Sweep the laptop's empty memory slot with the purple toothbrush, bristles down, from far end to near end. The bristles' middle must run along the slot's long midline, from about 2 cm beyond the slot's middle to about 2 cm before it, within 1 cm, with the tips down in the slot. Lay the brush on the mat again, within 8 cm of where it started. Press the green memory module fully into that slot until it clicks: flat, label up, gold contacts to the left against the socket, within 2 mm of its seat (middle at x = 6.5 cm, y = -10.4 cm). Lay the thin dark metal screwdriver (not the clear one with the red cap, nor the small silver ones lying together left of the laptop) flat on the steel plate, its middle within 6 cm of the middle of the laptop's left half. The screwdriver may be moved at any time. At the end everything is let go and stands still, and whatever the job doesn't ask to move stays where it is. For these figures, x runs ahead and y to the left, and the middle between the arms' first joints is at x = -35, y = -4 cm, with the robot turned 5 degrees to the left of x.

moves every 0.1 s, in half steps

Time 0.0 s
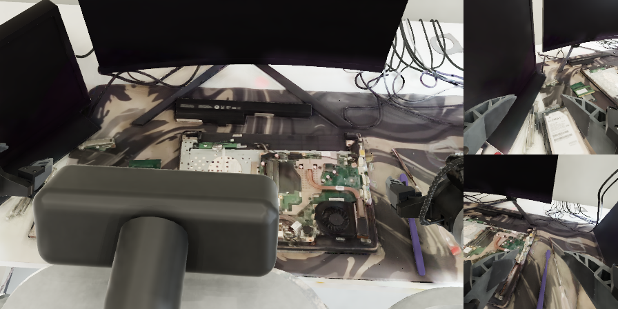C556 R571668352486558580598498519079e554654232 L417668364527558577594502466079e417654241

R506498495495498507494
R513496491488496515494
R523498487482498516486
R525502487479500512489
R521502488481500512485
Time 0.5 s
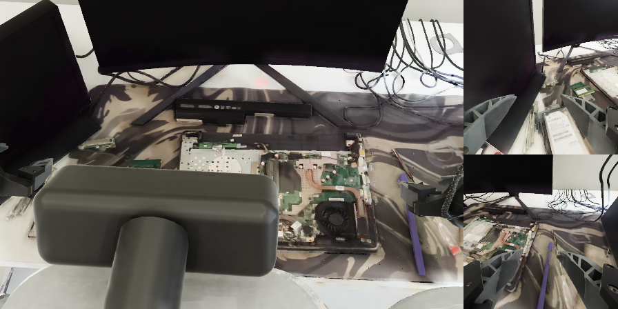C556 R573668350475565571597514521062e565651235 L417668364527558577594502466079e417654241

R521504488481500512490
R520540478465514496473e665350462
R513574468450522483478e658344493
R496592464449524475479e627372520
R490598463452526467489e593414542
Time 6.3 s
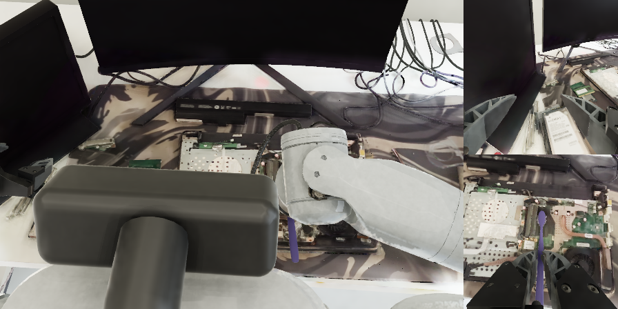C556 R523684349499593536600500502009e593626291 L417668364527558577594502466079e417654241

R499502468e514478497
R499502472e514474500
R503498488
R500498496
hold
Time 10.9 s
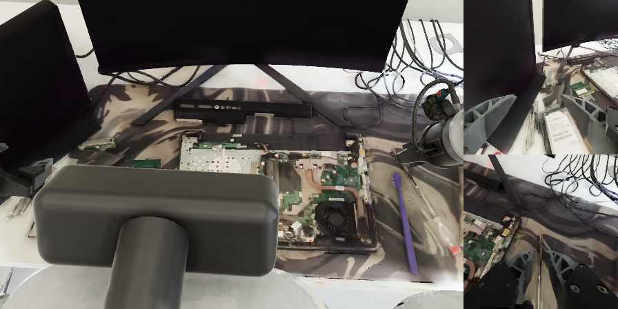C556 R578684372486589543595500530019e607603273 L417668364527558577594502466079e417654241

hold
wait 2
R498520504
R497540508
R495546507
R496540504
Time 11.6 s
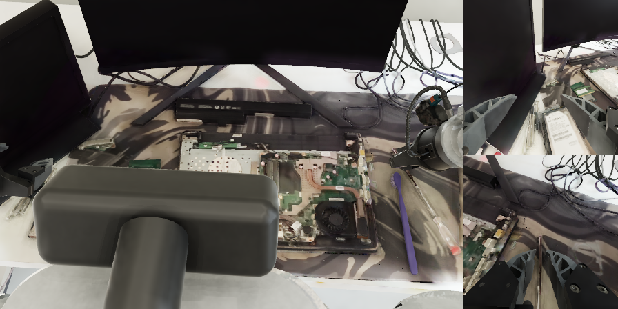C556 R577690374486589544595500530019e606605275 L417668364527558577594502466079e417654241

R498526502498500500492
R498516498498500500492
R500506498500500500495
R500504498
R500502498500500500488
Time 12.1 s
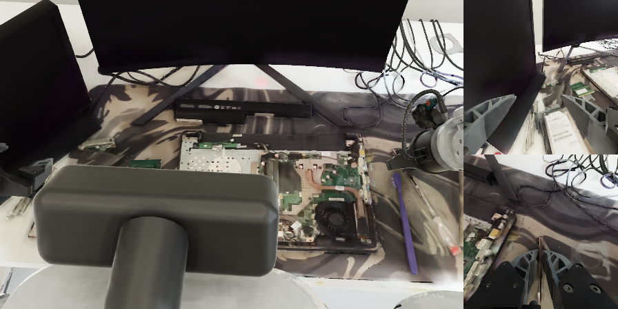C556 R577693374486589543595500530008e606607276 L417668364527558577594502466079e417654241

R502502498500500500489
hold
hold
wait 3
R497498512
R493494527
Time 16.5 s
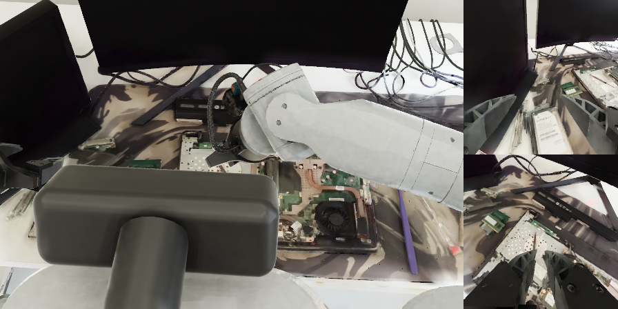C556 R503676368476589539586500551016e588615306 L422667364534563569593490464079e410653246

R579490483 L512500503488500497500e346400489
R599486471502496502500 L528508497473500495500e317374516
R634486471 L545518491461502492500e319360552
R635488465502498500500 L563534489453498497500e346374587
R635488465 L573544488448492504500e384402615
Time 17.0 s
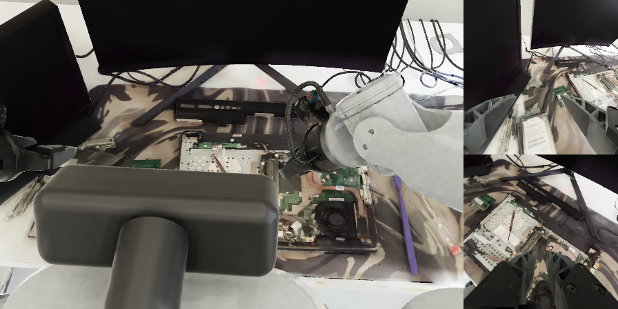C556 R530672362474588540584500555016e603604285 L429666366538569562592480466079e386638252

R637488465500500500500 L579552487447490508500e418432638
R635486465502500500500 L581554485447490512500e442444653
R631486468502500500500 L573552486454490519500e462454653
R627490466500500500500 L561548489462490524500e489472642
R610492472500500500500 L556542496469490528500e522504632
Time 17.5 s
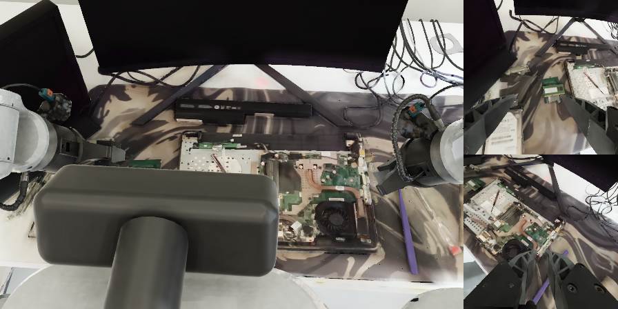C556 R561669354471587540582500557016e609591260 L445676365525588540597481483079e378630280

R590492478 L561532505478492522500
R561496485500500500500 L559522510486492516500
R541498490 L549520509488494515500e547512579
R519502492 L537518508491494513500e524480576
R508502497 L529516507493494513500
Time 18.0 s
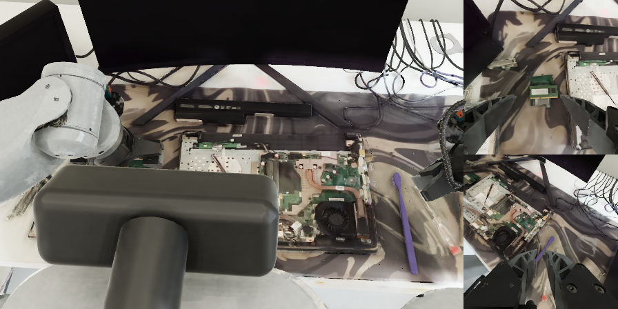C556 R572667351471587541582500557016e608588252 L456682366509595530599493492079e388633302

L525514505491496513500
L525514505493496513500e518450571
L511506507497498508500
L502502504
hold
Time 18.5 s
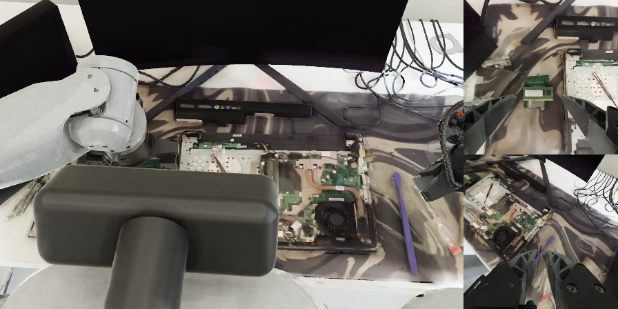C556 R572668351471587540582500557016e608588252 L460684367502597526600499495079e391626312

hold
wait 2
L500512502
L500524504
L498532500
L498534500e495482509
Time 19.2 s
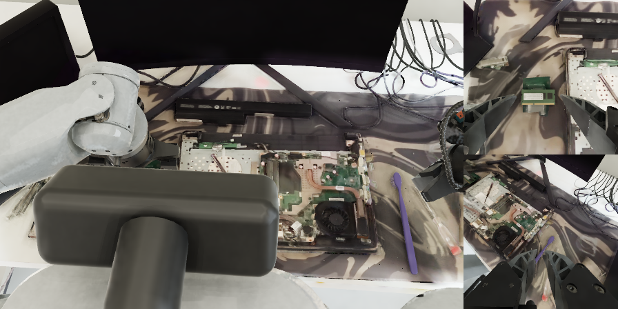C556 R572668351471587540582500557016e608588252 L460688368503597526600499495079e391627312

L500528500e496474515
L492518505
L496510502
L496504500
hold
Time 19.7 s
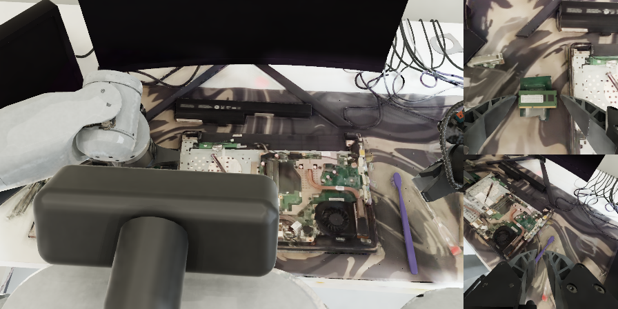C556 R572668351471587540582500557016e608588252 L460692368502597526600499495079e390624314

hold
L498502500502498502480
L498502500502498502480
L502502496500500500489
L502500496498500500493
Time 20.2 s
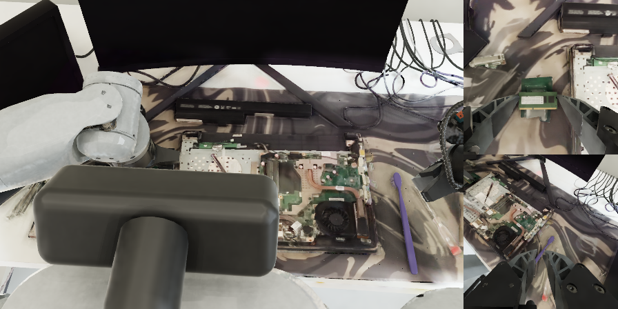C556 R572668351471587540582500557016e608588252 L460692368501596527600500495067e390624314

L502500498500500500493
L502500500500500500493
L502480500
L502460500
L519438506502514500490
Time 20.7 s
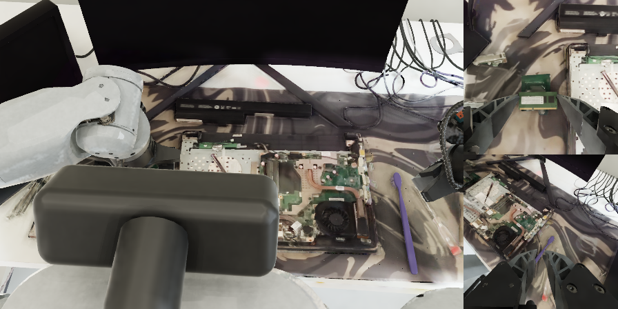C556 R572668351471587540582500557016e608588252 L461688367501597524600500493067e391623315

L535428506504526500490e503452532
L567450507504544498490e519456542
L583476505504560500490
L595494500502566502490
L600496499502568500490
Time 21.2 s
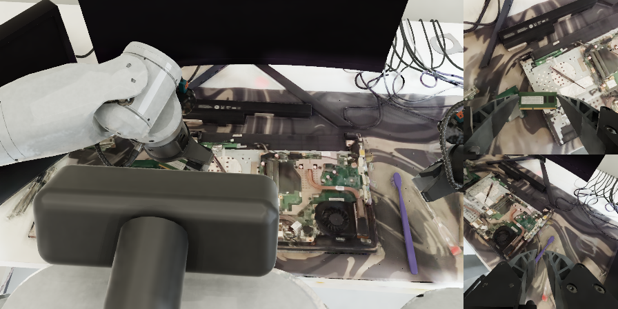C556 R572668351471587540582500557016e608588252 L480680366514597522585500447066e398616325

L602498499500570500490e561482548
L601498501500570500490e563422566
L597498504502568502490
L593498506505572506490e595368564
L593500506505576506490e608396549
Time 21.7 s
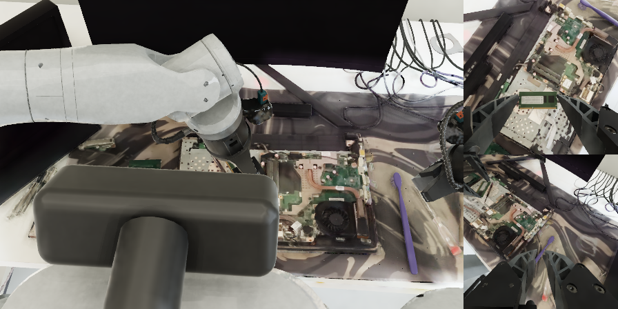C556 R572668351471587540582500557016e608588252 L506680364526596509541498409066e416601337

L595502508505578506490e621416535
L587512507503570506490e621430523
L577520506503564506490e620442513
L541526512505540506490e583466505
L512524517504512504490
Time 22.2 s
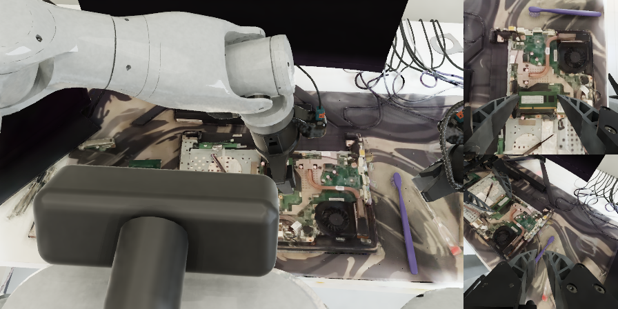C556 R572668351471587540582500557016e608588252 L523684363527596498497499400066e438588342

L501514512
L502504504
hold
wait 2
L502504504
L504510504
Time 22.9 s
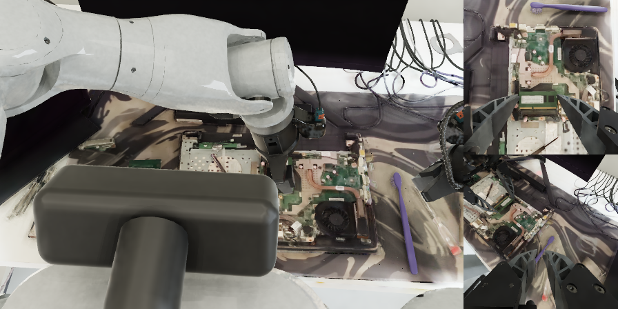C556 R572668351471587540582500557016e608588252 L524686365526597498496500400066e439589342

L502514500
L500514502e512492499
L498508502e512488499
L498502502
hold
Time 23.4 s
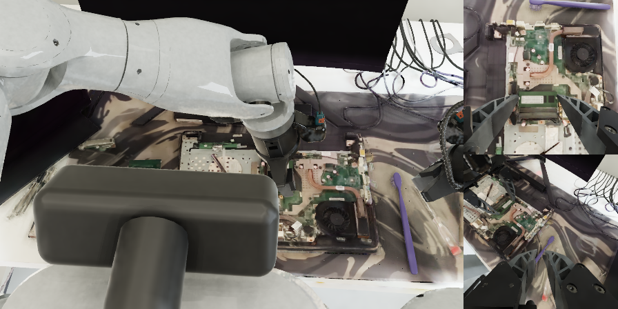C556 R572668351471587540582500557016e608588252 L524688365526596498496499400067e441588342

hold
L498500502502500502514
L498500502502500502507
hold
hold
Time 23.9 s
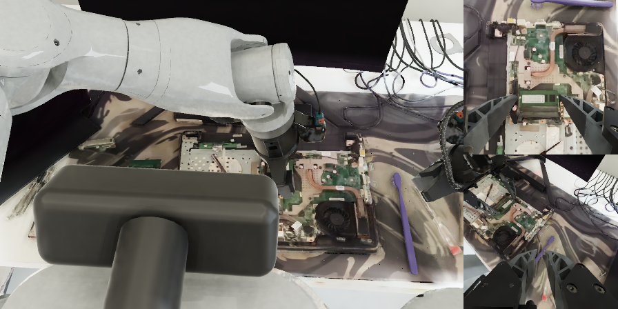C556 R572668351471587540582500557016e608588252 L524688365526597499496500400074e441588342

hold
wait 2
L502484500
L502470500
L494446499
L482432498
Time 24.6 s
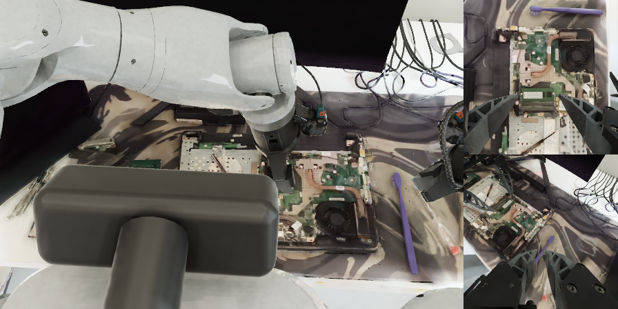C556 R572668351471587540582500557016e608588252 L523683364525597499496500400073e440585341

L476434499
L473446495e473446489
L477464494e483452490
L480476502
L488490503
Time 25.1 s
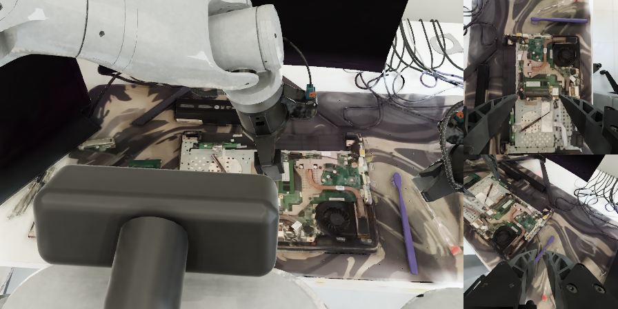C556 R572668351471587540582500557016e608588252 L518671363526597499496500400073e434574340

L496496500
hold
hold
hold
hold
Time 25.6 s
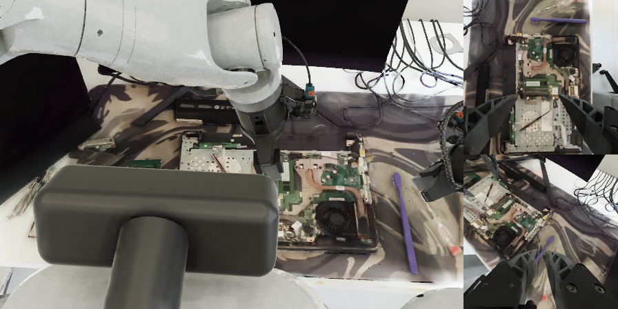C556 R572668351471587540582500557016e608588252 L517671363526597499496500400073e433574340

hold
hold
hold
hold
hold
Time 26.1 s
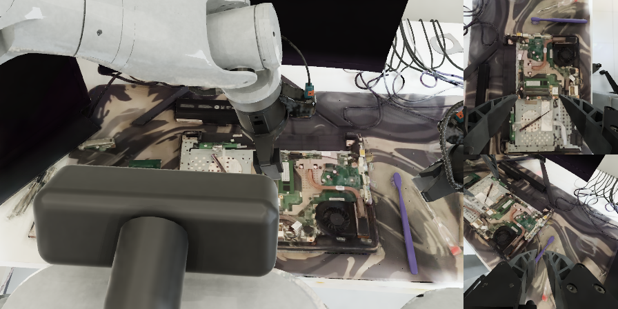C556 R572668351471587540582500557016e608588252 L517671363526597499496500400073e433574339

hold
hold
hold
hold
hold
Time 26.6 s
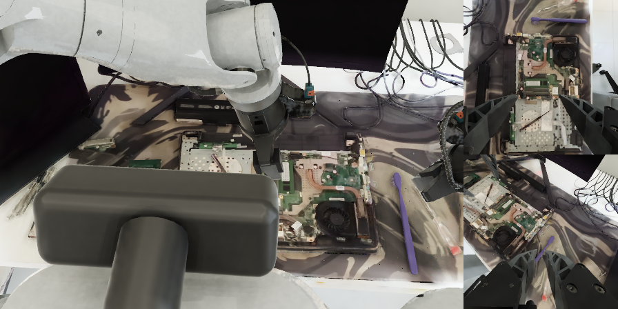C556 R572668351471587540582500557016e608588252 L517671363526597499496500400073e433574339

done
